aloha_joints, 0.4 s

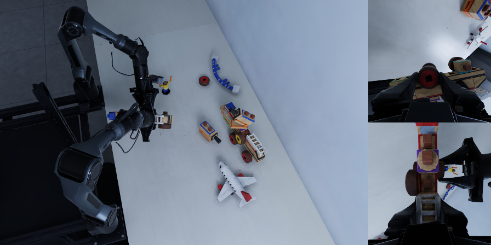R joints 56 89 -53 -4 20 -100, 241 14 163, 40 48 -78, 26 76 60, 31. L joints -13 93 -44 -55 57 -9, 227 102 130, -7 -66 -75, 57 -64 52, 51. Camera 180 -662 1129, 15 54 -83, 97 -26 0
[-0.219, 1.629, -0.769, -0.956, 0.987, -0.154, 0.51, 0.974, 1.560, -0.918, -0.076, 0.353, -1.747, 0.31]

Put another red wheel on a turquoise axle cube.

[-0.215, 1.628, -0.771, -0.949, 1.010, -0.154, 0.40, 0.972, 1.550, -0.934, -0.079, 0.318, -1.709, 0.18]
